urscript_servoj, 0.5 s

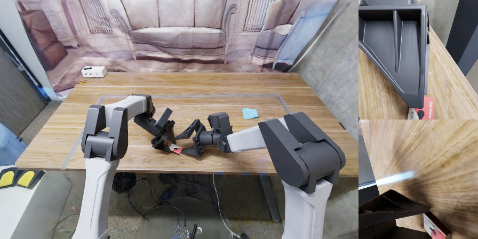R joints 19 120 61 20 -40 68, 387 34 46, 35 80 -48, -28 -40 -87, 74. L joints -8 143 114 -79 55 111, 403 76 13, -30 -79 -54, -94 35 1, 50. Camera -14 25 626, 69 2 -73, 2 -100 -1
servoj([0.3402, 2.0961, 1.0714, 0.3436, -0.6926, 1.1905]) # right
rq_move(0) # right
servoj([-0.1449, 2.5010, 1.9869, -1.3846, 0.9612, 1.9444]) # left
rq_move(83) # left

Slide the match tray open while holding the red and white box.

servoj([0.3405, 2.1017, 1.0640, 0.3559, -0.6924, 1.1904]) # right
servoj([-0.1443, 2.5058, 1.9913, -1.3895, 0.9616, 1.9444]) # left
rq_move(129) # left
